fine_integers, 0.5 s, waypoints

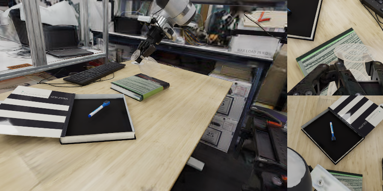R 706 -207 152, 38 44 -81, 73 -68 -3, 38. Camera 325 552 359, 36 -83 -42, -89 -44 10
70552,-20658,15165,-25332,-10911,-7923,3767

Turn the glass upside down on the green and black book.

69949,-21310,17124,-22033,-9554,-13082,38
